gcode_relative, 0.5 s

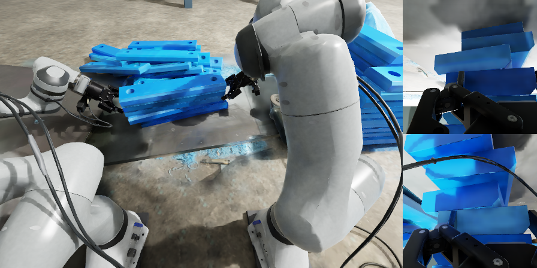R 618 -127 109, -2 76 -65, -100 -2 0, 88. L 528 352 109, 2 -76 -65, 100 3 0, 88. Camera -117 -5 658, 64 -2 -77, -2 -100 1

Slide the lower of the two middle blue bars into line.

T1 G91 G1 X-1.4 Y-7.5 Z-1.0 A0.0 B0.1 C0.3 S87.6
T2 G91 G1 X4.0 Y2.9 Z0.9
